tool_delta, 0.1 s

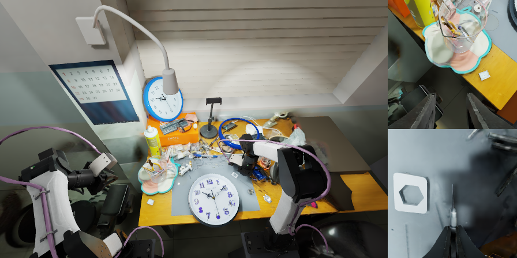R 264 810 385, 2 100 -1, 53 0 85, 3. L -309 596 272, 43 79 45, 73 -1 -69, 27. Camera 822, 0 76 65, 100 0 0

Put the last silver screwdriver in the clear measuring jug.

R513497485501502499497 L500500500500500500501
